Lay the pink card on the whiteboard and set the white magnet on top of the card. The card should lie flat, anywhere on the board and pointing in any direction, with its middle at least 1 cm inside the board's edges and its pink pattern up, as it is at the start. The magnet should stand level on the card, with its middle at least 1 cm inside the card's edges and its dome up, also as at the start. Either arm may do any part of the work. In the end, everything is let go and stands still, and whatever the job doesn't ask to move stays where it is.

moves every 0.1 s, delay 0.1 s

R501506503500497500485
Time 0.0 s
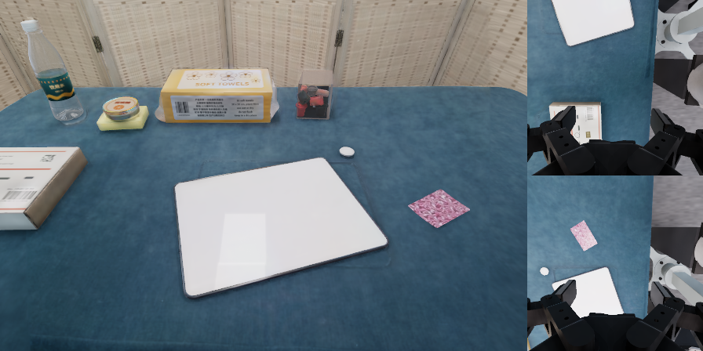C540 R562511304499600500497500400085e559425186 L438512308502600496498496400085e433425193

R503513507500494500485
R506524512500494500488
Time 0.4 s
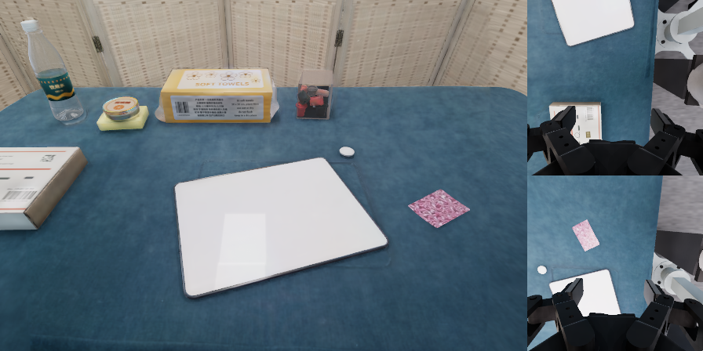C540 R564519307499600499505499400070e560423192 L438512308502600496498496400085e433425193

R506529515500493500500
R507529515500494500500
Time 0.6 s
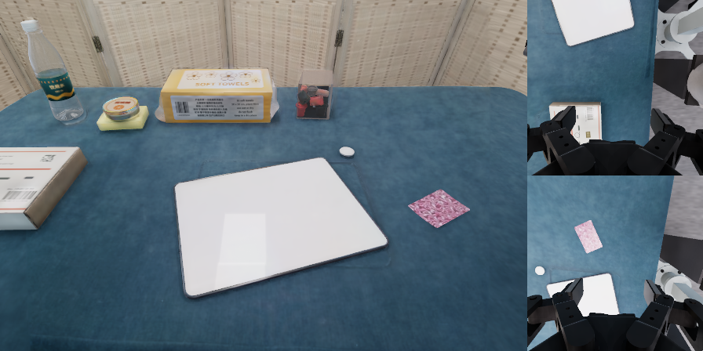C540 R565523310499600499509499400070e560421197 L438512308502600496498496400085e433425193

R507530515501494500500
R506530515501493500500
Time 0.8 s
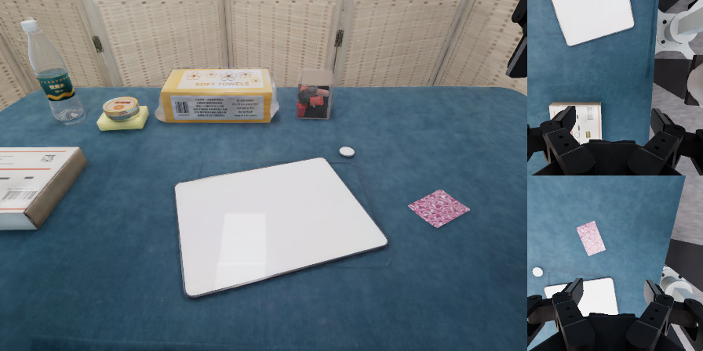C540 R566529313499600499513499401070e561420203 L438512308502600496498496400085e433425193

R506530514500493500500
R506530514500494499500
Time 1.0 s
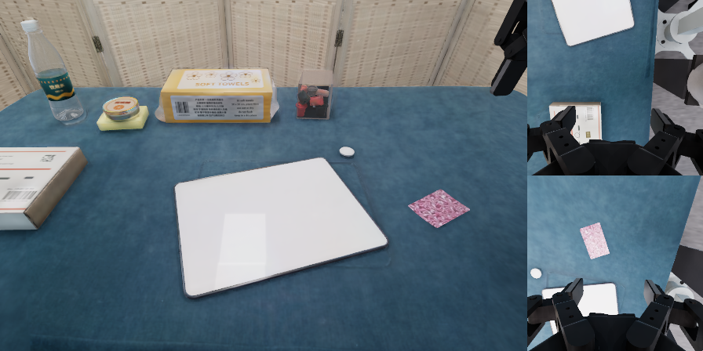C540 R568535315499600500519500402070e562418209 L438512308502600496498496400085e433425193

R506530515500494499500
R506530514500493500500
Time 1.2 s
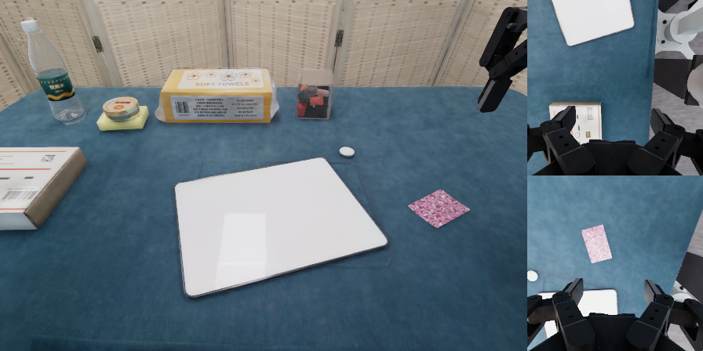C540 R569541318500600500523500403070e562418217 L438512308502600496498496400085e433425193

R506530513500493500500
R506530514500494500500
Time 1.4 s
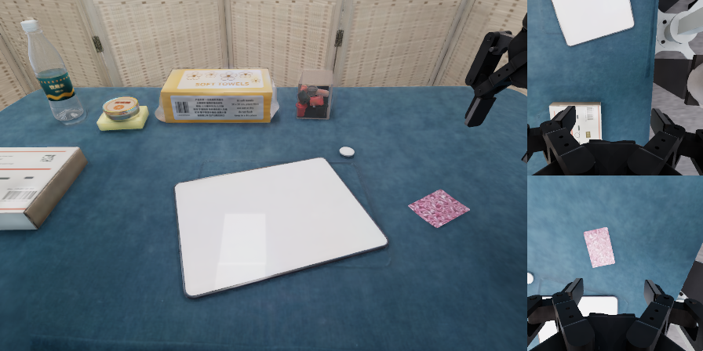C540 R570548320500600499528500404070e562418224 L438512308502600496498496400085e433425193

R504531513500494500500
R504532513500493501500
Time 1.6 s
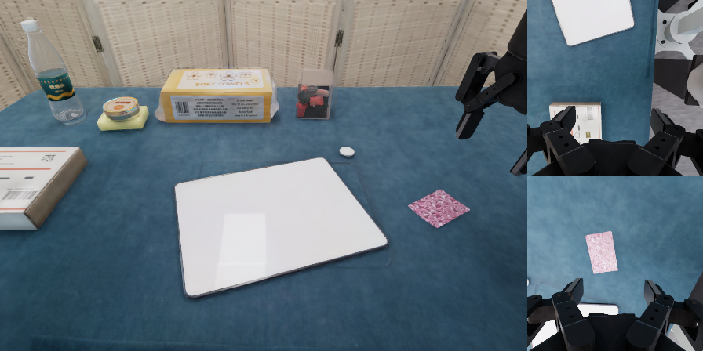C540 R571554323500600499532499405070e563418232 L438512308502600496498496400085e433425193

R505532512501493501500
R504532511501494500500
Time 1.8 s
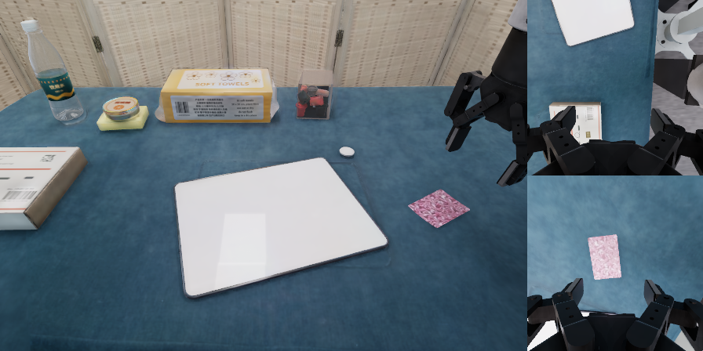C540 R572562325500600500538500408070e563420241 L438512308502600496498496400085e433425193

R503531510500494500500
R502519506500496500500
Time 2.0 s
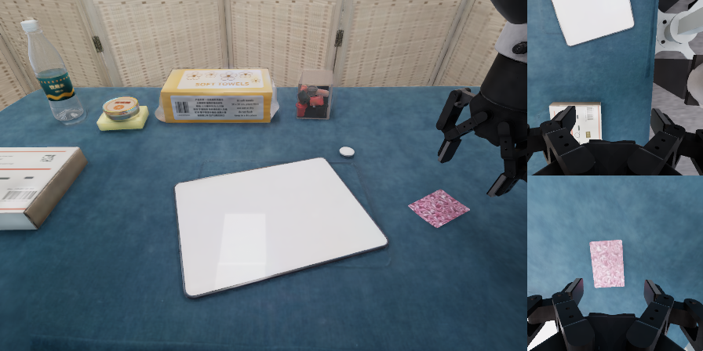C540 R573567327500600500541500409070e563422246 L438512308502600496498496400085e433425193

R502516506500497500500
R501515504500496500500
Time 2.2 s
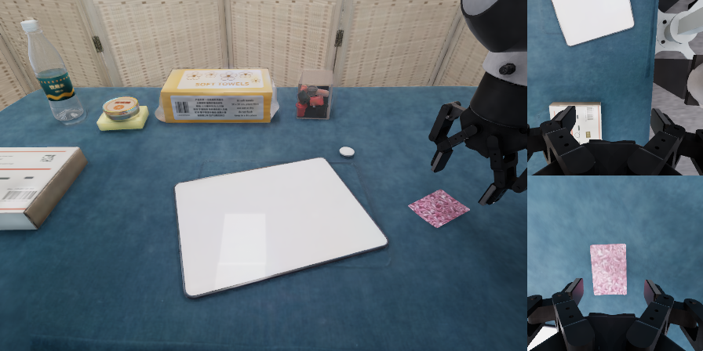C540 R573571328500600500544500410070e562424252 L438512308502600496498496400085e433425193

R502520504500496500500
R502515504
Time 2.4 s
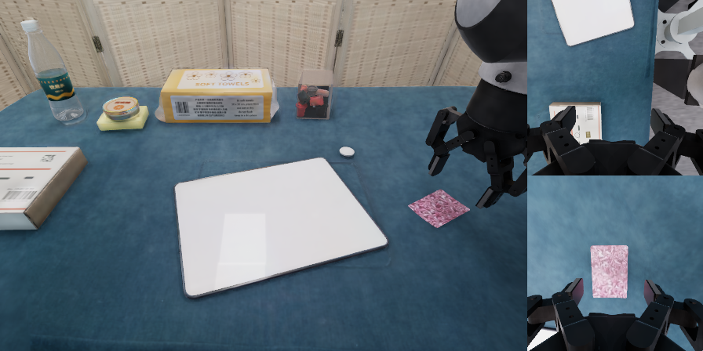C540 R573574328500600500546500411070e562425254 L438512308502600496498496400085e433425193

R501509503
R500508502
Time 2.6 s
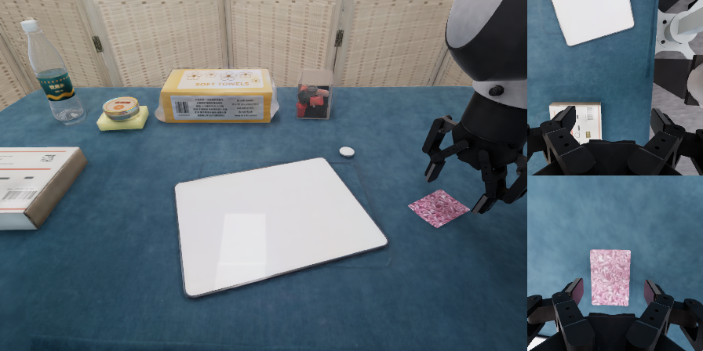C540 R574577329500600500547500412070e563426257 L438512308502600496498496400085e433425193

R500511502
R501510502
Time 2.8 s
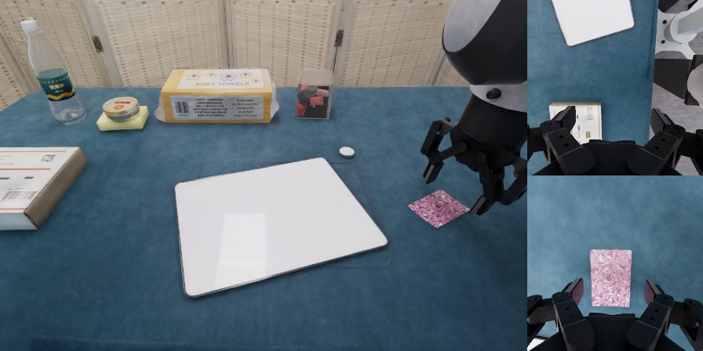C540 R574578329500600500547500412070e563427259 L438512308502600496498496400085e433425193

R501507502
R500506501
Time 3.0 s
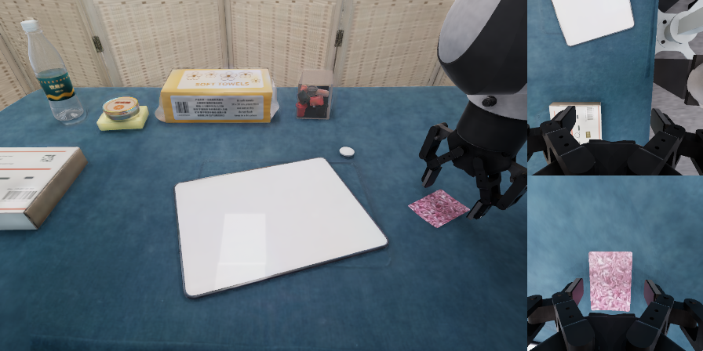C540 R574580329500600500547500412070e563428260 L438512308502600496498496400085e433425193

R500508501
R500507501
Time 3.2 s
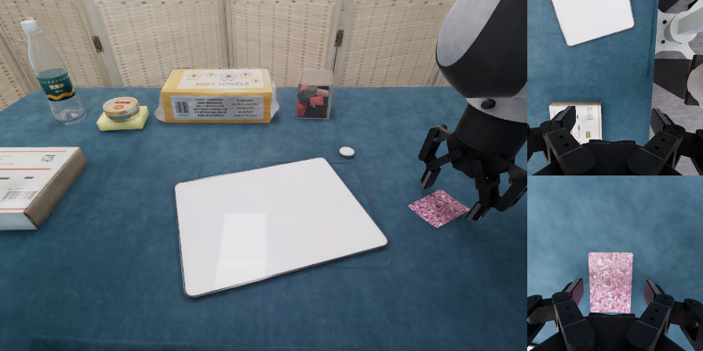C540 R574581329500600500547500412070e563428261 L438512308502600496498496400085e433425193

R501504502
hold
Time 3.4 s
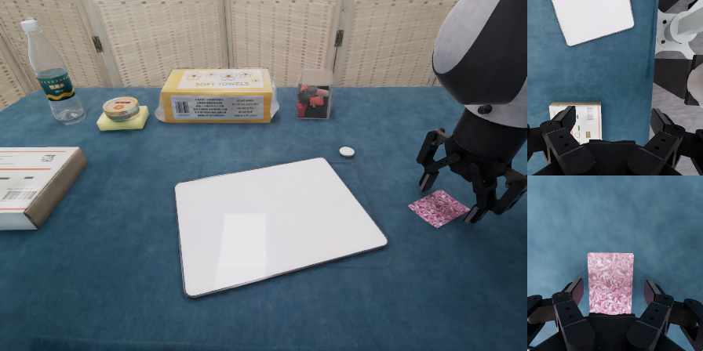C540 R574582329500600500547500412070e563429262 L438512308502600496498496400085e433425193

hold
hold
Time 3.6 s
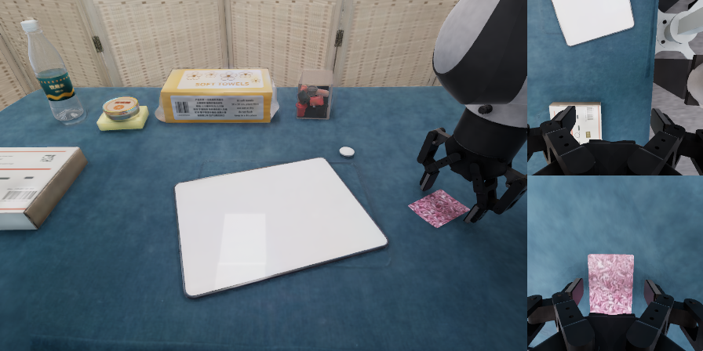C540 R574582330500600500547500412070e563429263 L438512308502600496498496400085e433425193

hold
R498503500
R497504500500499500500
R496505501
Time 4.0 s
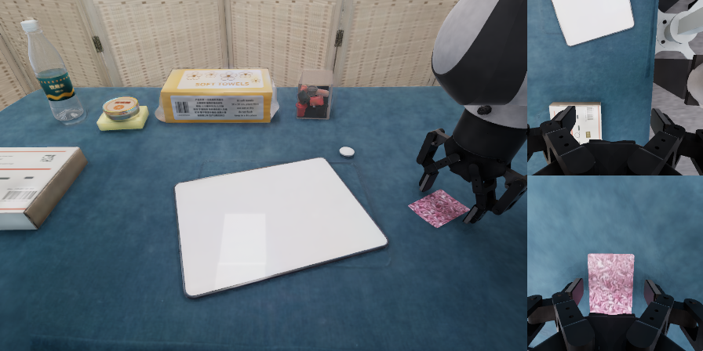C540 R574583329500600500548500412070e563429263 L438512308502600496498496400085e433425193

R497505501
R499505501
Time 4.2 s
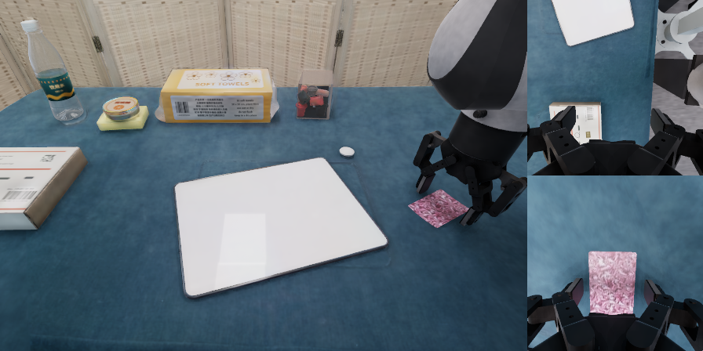C540 R573584329500600500548500412070e563430264 L438512308502600496498496400085e433425193

R499506501
R500506501
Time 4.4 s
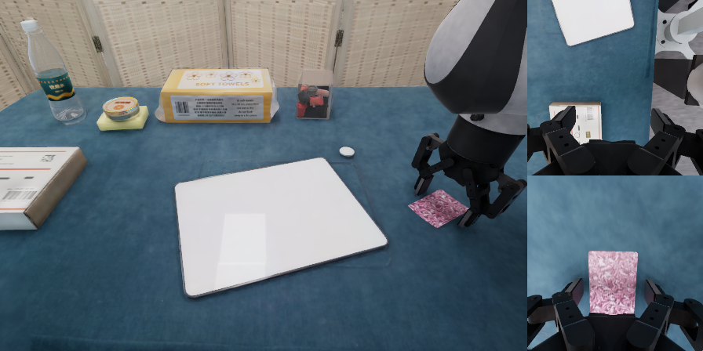C540 R573585329500600500548500412070e563430265 L438512308502600496498496400085e433425193

R500507501
R500500500
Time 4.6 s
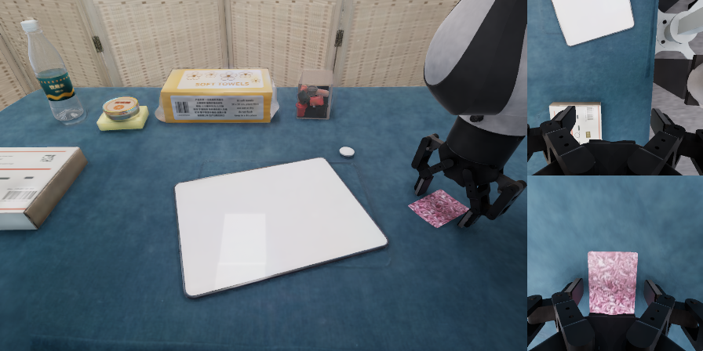C540 R573585329500600500548500412070e563431265 L438512308502600496498496400085e433425193

hold
hold
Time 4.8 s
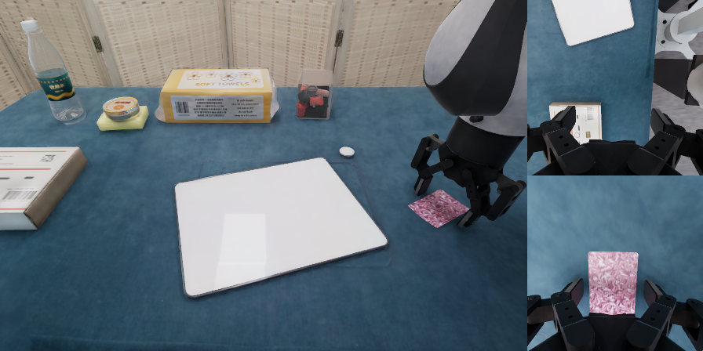C540 R573585330500600500548500412070e563431265 L438512308502600496498496400085e433425193

hold
R500500499500500500460
R500500499500500500460
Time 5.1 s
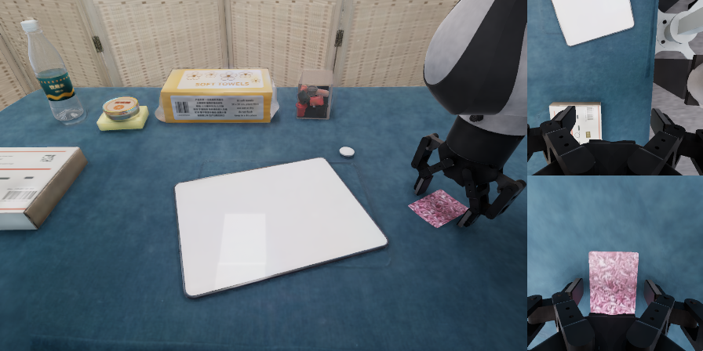C540 R573585330500600500548500412068e563430265 L438512308502600496498496400085e433425193

R500500500500500500464
R500502499499500500473
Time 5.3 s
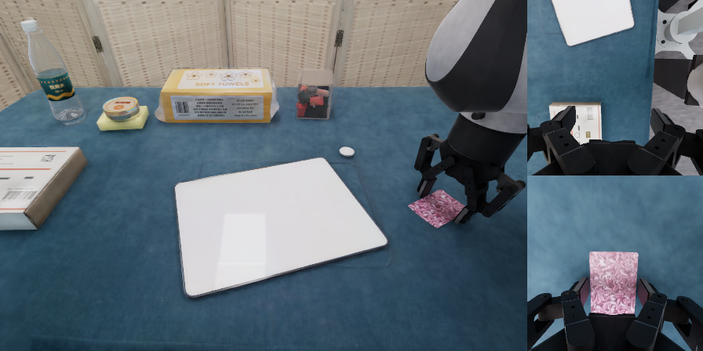C540 R573584330500600500548501412050e563430264 L438512308502600496498496400085e433425193

R500505499499500500480
R500504499500500500480
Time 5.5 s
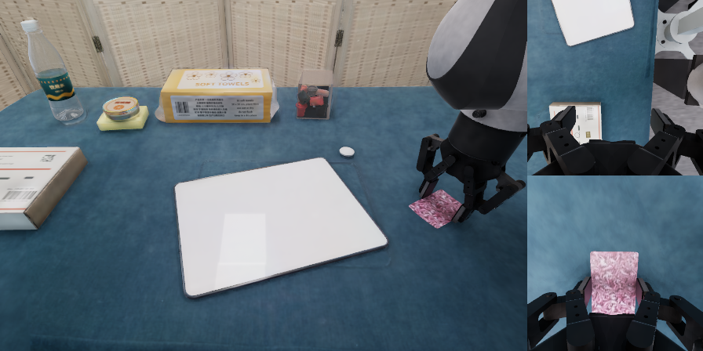C540 R573584330500600500548500412050e563430264 L438512308502600496498496400085e433425193

R500504499500500500480
R500504499
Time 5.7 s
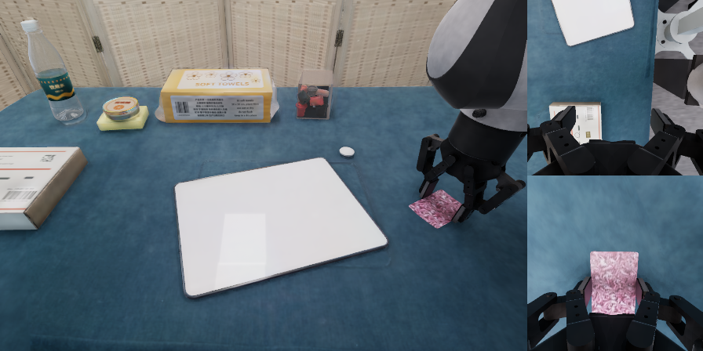C540 R573584330500600500548500412050e563430264 L438512308502600496498496400085e433425193

R500504499
R500504499
R500504499
R500504499
R497497500
R495490500
R483483502
R474479504
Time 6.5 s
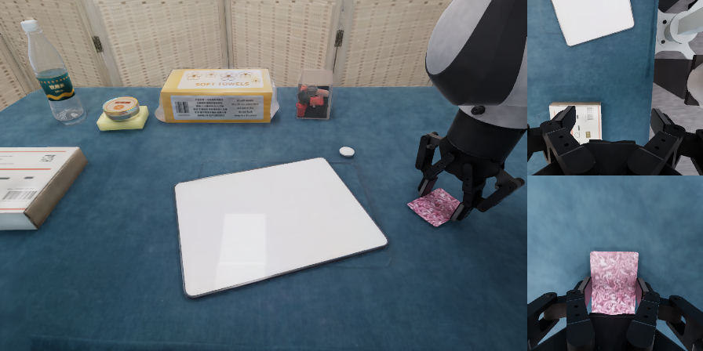C540 R570581330499600500548500412049e562428261 L438512308502600496498496400085e433425193

R467485505
R467492505
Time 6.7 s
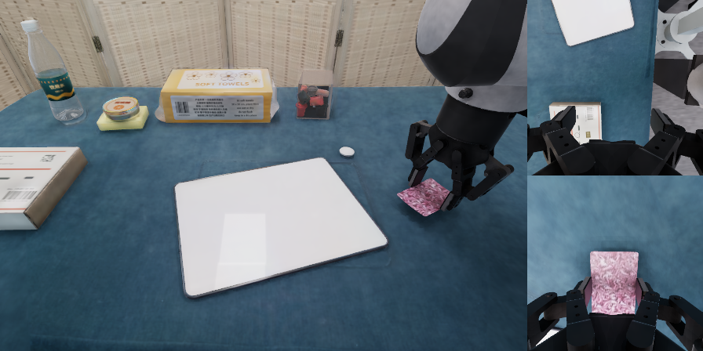C540 R563577331499600500548501412049e560427259 L438512308502600496498496400085e433425193

R467497506
R466499507
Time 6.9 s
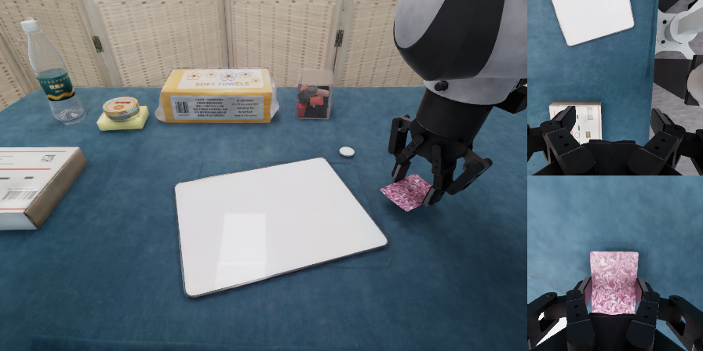C540 R558577332499600500548500412049e558427258 L438512308502600496498496400085e433425193

R466500508
R466501508500499499490
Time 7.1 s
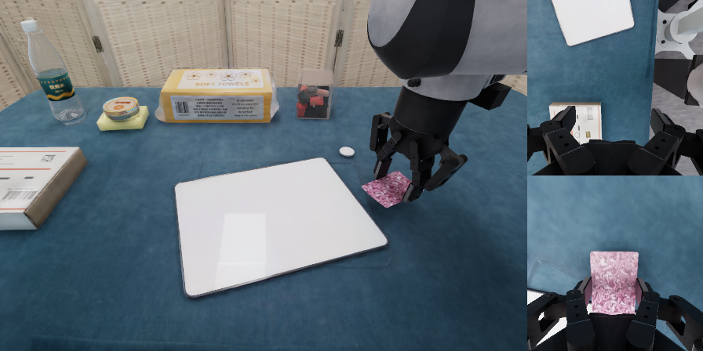C540 R549576334499600500548500412049e555427259 L438512308502600496498496400085e433425193

R466500507
R466500507
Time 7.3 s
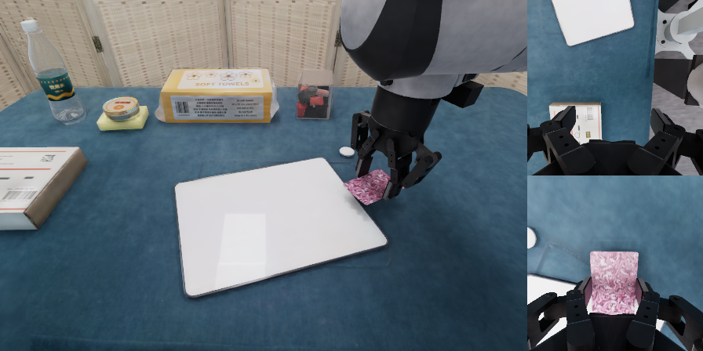C540 R544576335500600500549500413049e554428260 L438512308502600496498496400085e433425193

R467500507
R467501508
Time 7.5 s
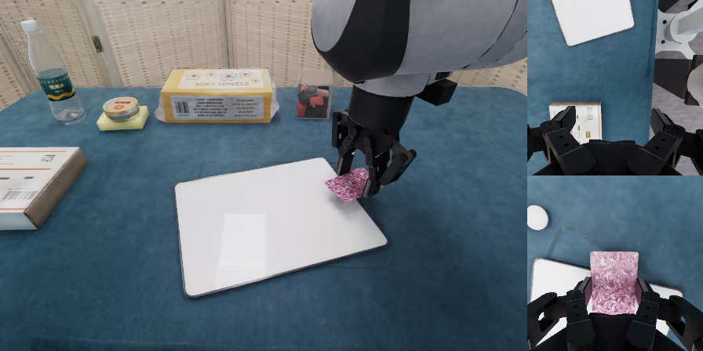C540 R535576337500600500549500413049e551429261 L438512308502600496498496400085e433425193

R480501505
R483502504
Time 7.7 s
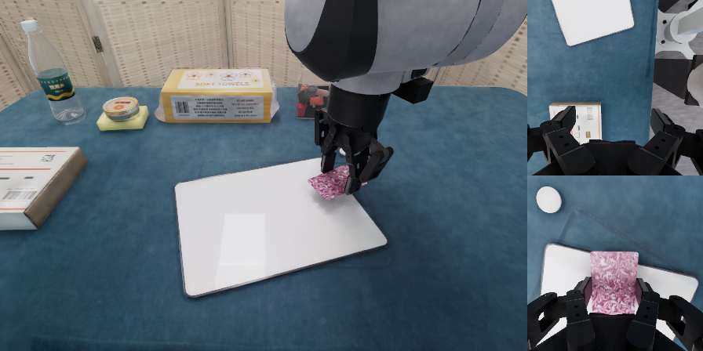C540 R530577337500600500549500413049e549429262 L438512308502600496498496400085e433425193

R485503504
R479503505
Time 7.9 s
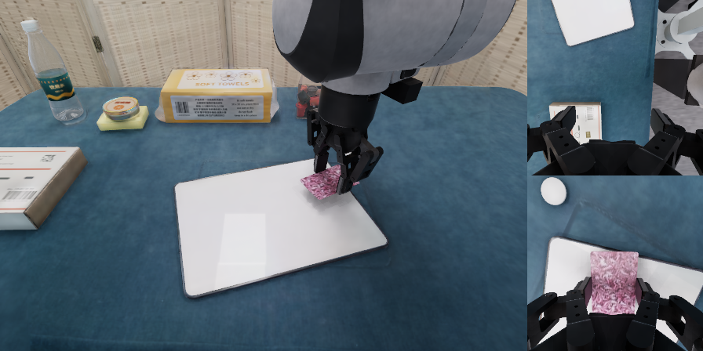C540 R527577338500600500549500413049e548430263 L438512308502600496498496400085e433425193

R485503503
R493503503
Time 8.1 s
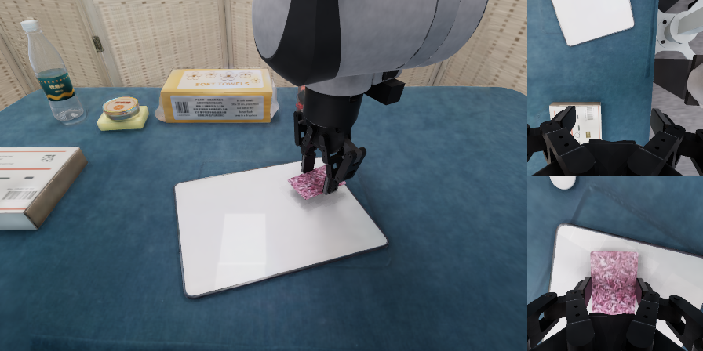C540 R523578339500600500549500413049e547431264 L438512308502600496498496400085e433425193

R494504503
R490505503
